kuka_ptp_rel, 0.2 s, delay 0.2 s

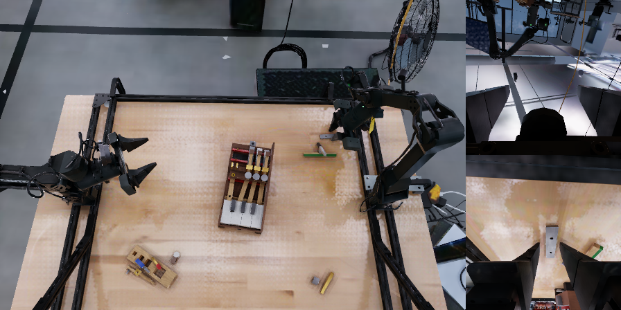R joints -76 95 45 -36 -20 99, 235 -340 13, -3 34 -94, -100 -8 0, 31. L joints -2 1 1 5 -26 -6, 62 234 212, 40 -91 9, 91 38 -16, 80. Camera -321 20 1040, 42 -1 -91, 1 -100 2

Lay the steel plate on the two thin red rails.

R: PTP_REL {A1 0.06, A2 0.13, A3 0.00, A4 -0.04, A5 0.03, A6 0.17}
R: GRIP(0.0)
